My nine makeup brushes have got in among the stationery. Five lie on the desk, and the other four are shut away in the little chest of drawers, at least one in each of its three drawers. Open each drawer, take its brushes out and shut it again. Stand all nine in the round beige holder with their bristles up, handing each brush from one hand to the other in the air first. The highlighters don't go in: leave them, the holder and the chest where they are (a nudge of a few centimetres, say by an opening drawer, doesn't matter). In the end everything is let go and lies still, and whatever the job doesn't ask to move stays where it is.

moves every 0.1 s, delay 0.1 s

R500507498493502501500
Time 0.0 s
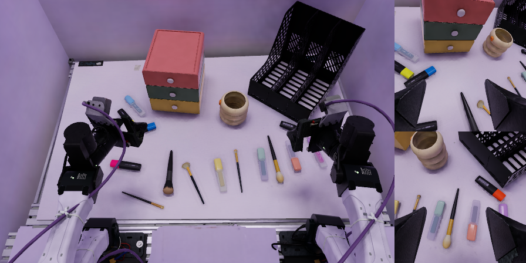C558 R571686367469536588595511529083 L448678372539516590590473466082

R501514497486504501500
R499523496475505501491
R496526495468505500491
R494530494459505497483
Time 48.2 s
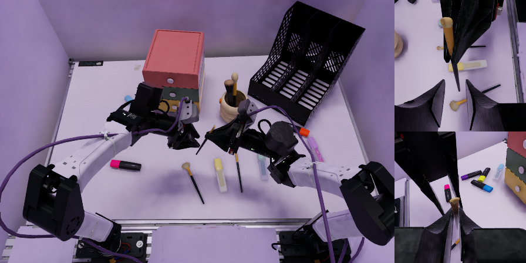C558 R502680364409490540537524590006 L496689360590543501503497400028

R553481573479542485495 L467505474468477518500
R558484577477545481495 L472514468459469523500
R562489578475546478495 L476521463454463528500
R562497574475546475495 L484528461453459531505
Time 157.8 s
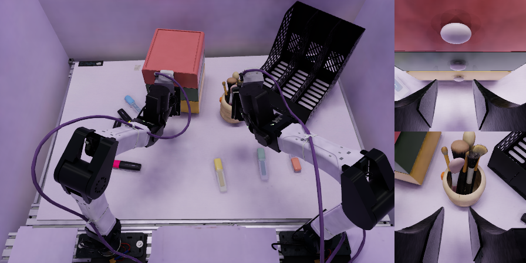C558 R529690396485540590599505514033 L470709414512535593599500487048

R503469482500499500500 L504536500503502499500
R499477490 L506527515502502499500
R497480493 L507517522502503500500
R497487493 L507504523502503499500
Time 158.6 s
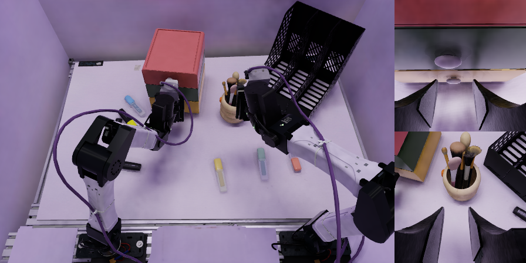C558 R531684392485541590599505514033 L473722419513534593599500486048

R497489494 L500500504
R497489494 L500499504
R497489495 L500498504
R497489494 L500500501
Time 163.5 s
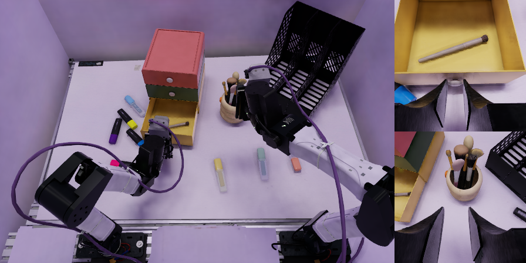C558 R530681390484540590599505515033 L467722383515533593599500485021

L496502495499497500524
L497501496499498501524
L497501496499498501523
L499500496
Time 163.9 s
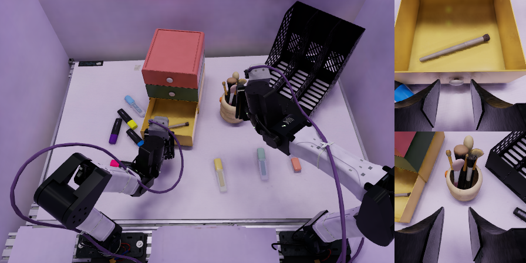C558 R530681390484540590599505515033 L466722383514534593599500485043

L497500492498498500500
L494501487497497501500
L494497484498497501500
L495493482
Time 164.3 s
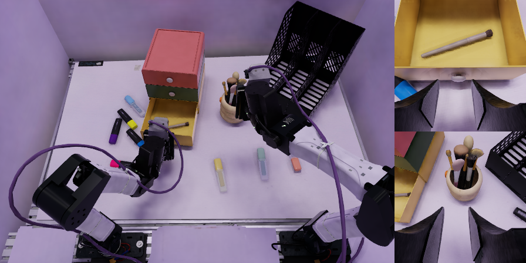C558 R530681390484540590599505515033 L465723381512536593599502486044

L498490484500498499500
L500489487501499498500
L500493491
L499498493
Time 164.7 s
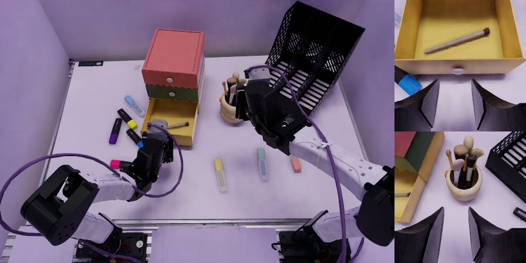C558 R530681390484540590599505515033 L465720378513535593599502486044

L501499496499500499500
L503497498500501498500
L504496499
L504495499
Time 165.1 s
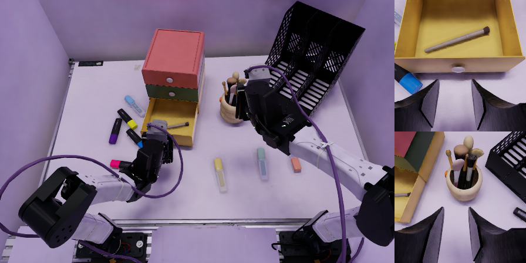C558 R530681390484540590599505515033 L465720378513535593599502486044

L504495499
L504495499
L504495499
L504495499
L504495499
L503495499
L503496499
L503498499
L502500499
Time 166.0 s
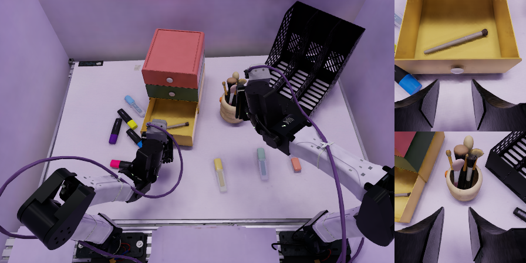C558 R530681390484540590599505515033 L465719378513534593599501486044

L502500499
L502500499
L502500499
L502500499
L502500499
L502500499
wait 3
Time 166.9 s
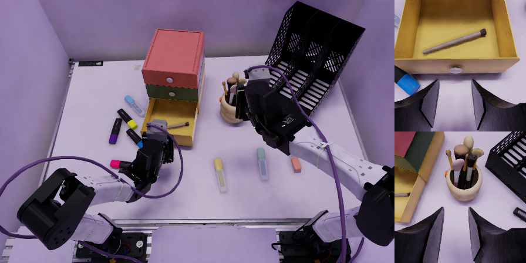C558 R530681390484540590599505515033 L466719377514534593599500485044

hold
L499503495494505509500
L499506490487511517500
L498493487482519525500
L498477487479526531500
L498467491476534535500
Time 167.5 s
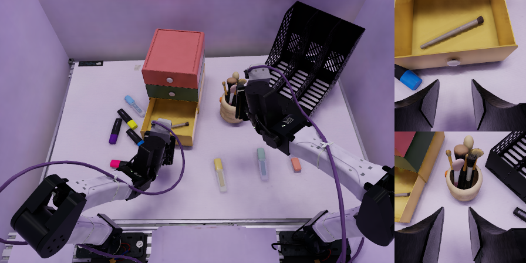C558 R530681390484540590599505515033 L467717375518545588596510475044

L496468493472540538500
L497481500469547537500
L499493503467552534500
L501509510466555525495
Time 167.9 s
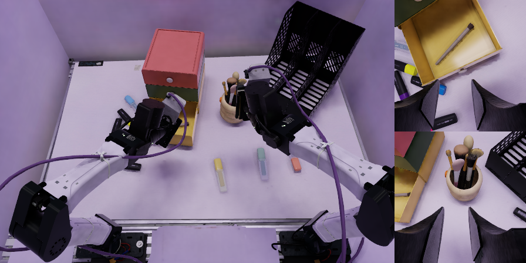C558 R530681390484540590599505515033 L468700380529565571577528443044

L503515515467556517495
L504519520472550506494
L505519522477545499500
L504523518483534495500
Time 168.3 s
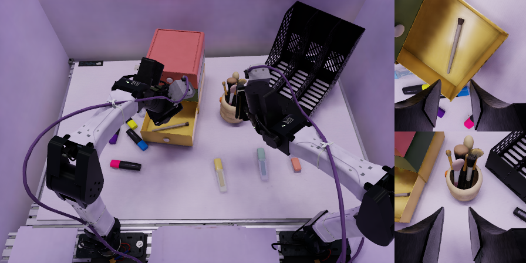C558 R530681390484540590599505515033 L469702393539585534541518410039

L504523517489525493500
L502527509494515494500
L501528505497509496500
L501522501498505497500
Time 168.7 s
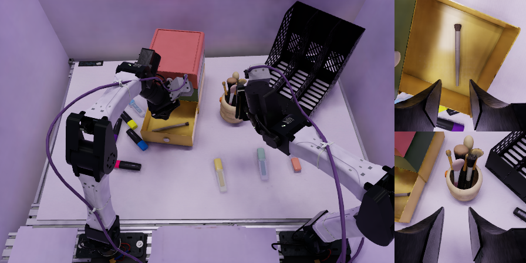C558 R530681390484540590599505515033 L469709399547587516521507403038

L500521498497503498500
L499518497496502498500
L499515497496502498500
L498511498497501499500
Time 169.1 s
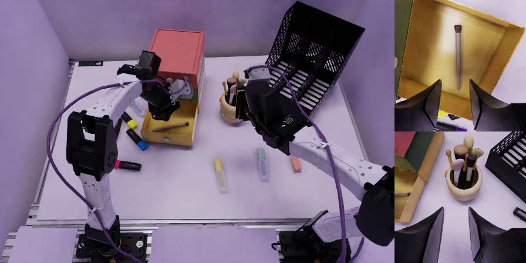C558 R530681390484540590599505515033 L469711400548586516520507402038

L496508497497501500500
L496509497
L496509497
L496509497
L496509497
L496509497
L496508497
L497508496
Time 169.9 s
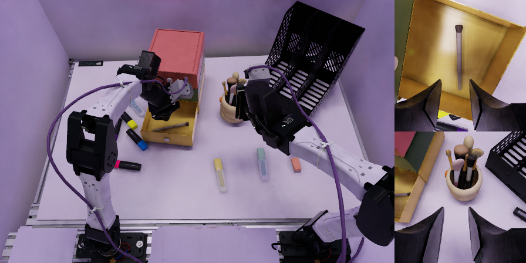C558 R530681390484540590599505515033 L469712400548586516519508402038

L499505496
L501503496
L501503496
L501502496
L501503496
L501502496
L501502496
L501502496
L501502496
L501502496
L501502496
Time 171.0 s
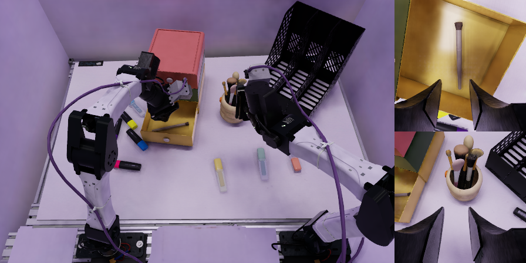C558 R530681390484540590599505515033 L468713400547587515519507402038

L501502497
L501502498
L500502498
L500502499
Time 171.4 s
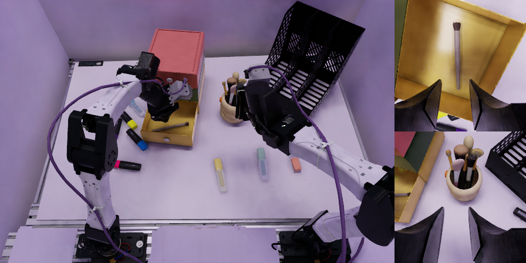C558 R530681390484540590599505515033 L468713399548587514519506402038

L500502499
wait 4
L500506502501499500500
L500512504502499499500
L500521506503499499500
L501526510505499499500
L501528511505499499500
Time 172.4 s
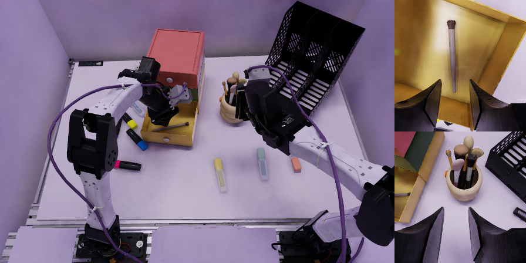C558 R530681390484540590599505515033 L468718398548587512519504402038

L502528511504500499500
L502523511504500499500
L501518511504500499500
L501513510504500499500
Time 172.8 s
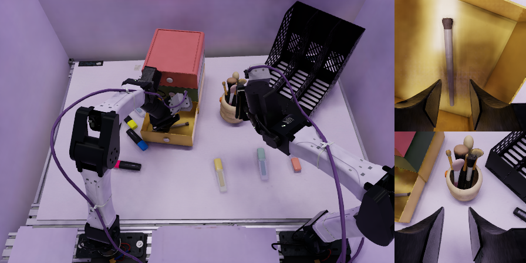C558 R530681390484540590599505515033 L468728398547587512519503402038

L501511508504499499500
L501511505
L501511505
L501509505502500500500
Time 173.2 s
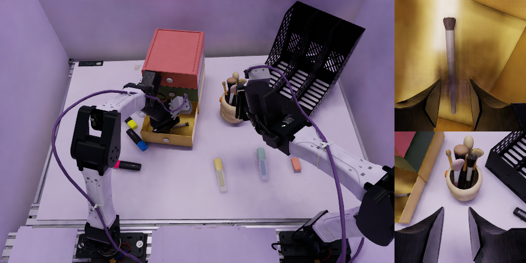C558 R530681390484540590599505515033 L467732398548587513519504402038

L501509504
L501507504501500501463
L501507504501500500463
L500508504501499501476
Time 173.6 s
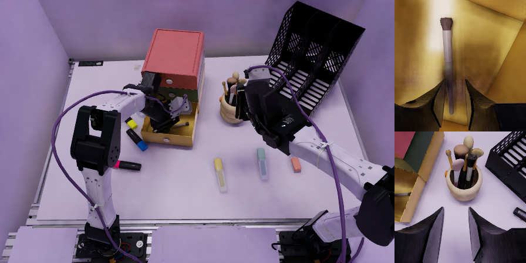C558 R530681390484540590599505515033 L468732398549586513519504402017

L498508504501499502493
L498508504501499502493
L498508504501499502493
L498507504
L498506505
L498506504
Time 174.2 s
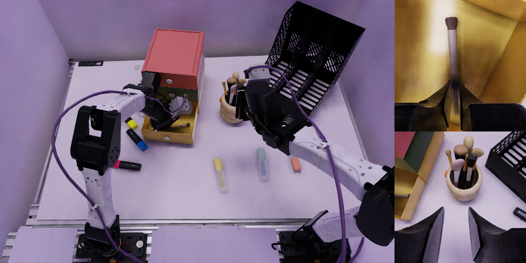C558 R530681390484540590599505515033 L468732398550586513519504402009

L498507504
L498497501
L497487498499499503493
R492493500503496508500 L496475495499499503493
R484487499507493515500 L496464493498499503493
R478475495514489527500 L497448490498499503493
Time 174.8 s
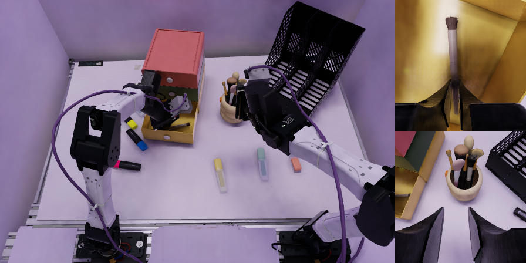C558 R529681391482539590598506516033 L468731398549586512519502402009

R477466489520486536500 L498429492500499501493
R479451478528480546500 L506410491503498496493
R479437471534476552500 L513399488505497491493
R480440464535473550500 L525393479506498483493
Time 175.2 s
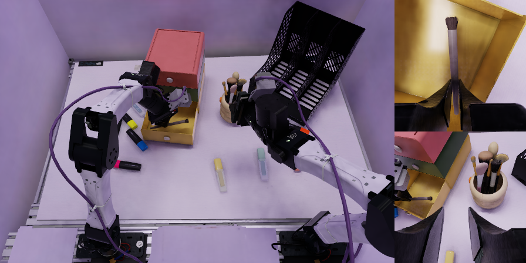C558 R524679386463520591591529530033 L468718396549587509519499402009

R478445459535470546500 L535391472506500475493
R473453454530469537506 L545396462506503468493
R471459451525469530506 L552399456506506462493
R469458457519473522507 L555402450505510461493
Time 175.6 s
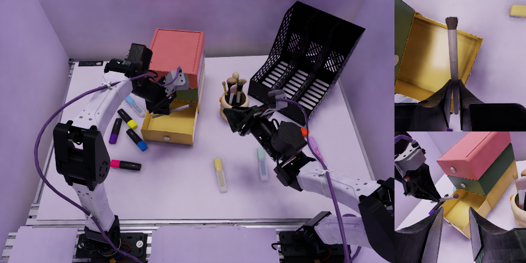C558 R518672378443482580566549557036 L475693391565575515521501402009

R468457461514476516500 L554407446504514461493
R471463471509481510500 L547418453503515467493
R475471483505486506500 L541427458503515472493
R483479493503492503500 L530443469503512480493
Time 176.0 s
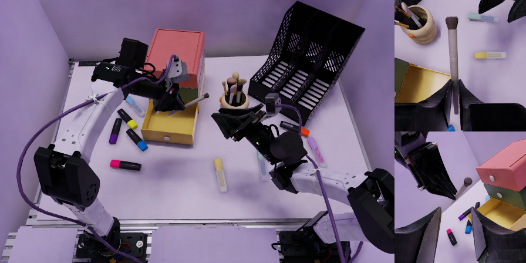C558 R509663369433464565545550574041 L488670378586550509511499401009

R489488498501495502500 L522452476505509485493
R494495498500497501500 L513462484506506490493
R496499498500497500500 L508466488506504492493
R498499498500498500500 L506476493505503495493
